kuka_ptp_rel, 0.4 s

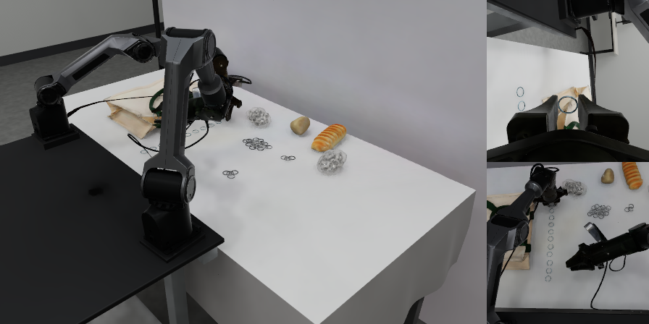R joints 28 120 -55 94 64 -46, 209 71 165, -25 89 -37, 9 40 91, 21. L joints -16 156 -131 11 61 -36, 541 188 17, 19 8 -98, -28 96 3, 21. Camera -383 -967 727, 56 64 -52, 75 -66 0

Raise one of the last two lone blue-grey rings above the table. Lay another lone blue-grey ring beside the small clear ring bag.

R: GRIP(16.9)
L: PTP_REL {A1 0.05, A2 0.17, A3 -0.41, A4 -0.15, A5 0.26, A6 -0.08}
L: GRIP(13.9)
